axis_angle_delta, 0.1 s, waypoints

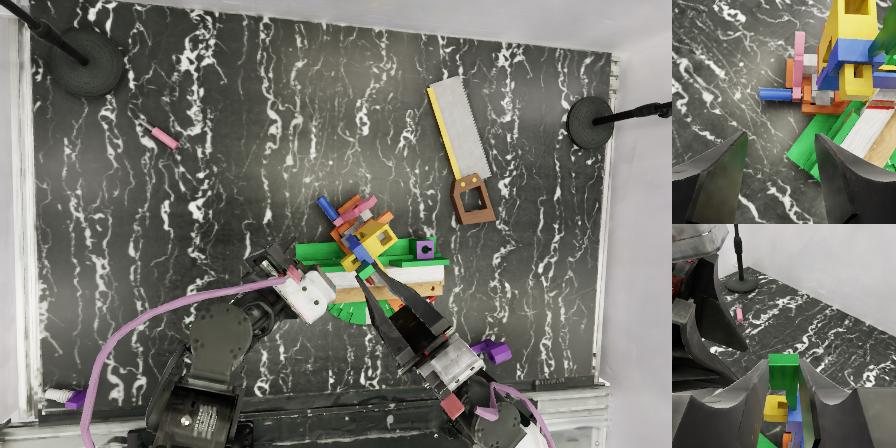R 357 44 248, 76 64 9, 64 -77 6, 22. L 377 129 174, 59 -68 -44, -76 -65 -1, 50. Camera 458 179 723, -6 -18 -98, 2 -98 18

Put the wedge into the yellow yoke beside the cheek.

right position: -0.2 0.1 0.5; rotation: 0.91 -0.39 -0.12 5.5; gripper: 0.0
left position: 0.0 0.0 0.0; rotation: -0.68 -0.64 -0.36 0.5; gripper: 5.2
